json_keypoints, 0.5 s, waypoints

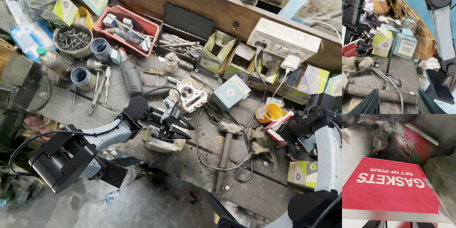R 438 -287 58, 0 4 -100, -95 33 2, 24. L 264 48 190, 2 -100 0, -93 -2 36, 34. Camera 184 74 844, 17 8 -98, 42 -91 0
{"right": {"points": [438.1, -291.4, 177.7, 458.5, -294.3, 57.4, 416.6, -279.9, 58.1]}, "left": {"points": [261.5, 168.3, 190.6, 239.1, 47.7, 200.0, 289.8, 49.1, 180.3]}}

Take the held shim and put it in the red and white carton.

{"right": {"points": [443.4, -292.4, 234.4, 468.5, -294.3, 115.1, 427.7, -281.0, 114.1]}, "left": {"points": [261.6, 168.4, 190.5, 238.6, 47.7, 200.0, 290.5, 49.1, 179.9]}}
